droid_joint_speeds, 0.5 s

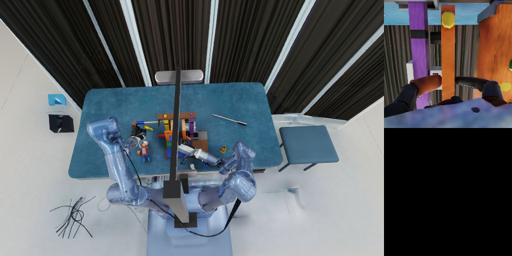R joints 54 -107 -7 -67 -95 76 -103, 393 2 137, 98 2 -17, -2 100 1, 16, tips 4 103 106, -8 119 132, -13 79 74, -29 85 66, -47 88 59. L joints -93 -61 37 -122 19 49 188, 457 284 229, 94 16 30, 30 4 -95, 18, tips -3 104 107, 14 125 133, 23 76 91, 36 82 75, 55 87 71. Camera -157 -29 1265, 47 -2 -88, -5 -100 -1

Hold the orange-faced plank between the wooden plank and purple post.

[0.00, 0.00, 0.00, 0.00, 0.00, 0.00, 0.00, 1.00, 0.000, 0.000, 0.000, 0.000, 0.000, 0.000, 0.000, 0.000, 0.000, 0.000, 0.000, 0.000, 0.000, 0.000, 0.000, -0.09, -0.06, -0.02, -0.03, -0.12, 0.02, 0.01, 1.00, 0.000, 0.000, 0.000, 0.000, 0.000, 0.000, 0.000, 0.000, 0.000, 0.000, 0.000, 0.000, 0.000, 0.000, 0.000]
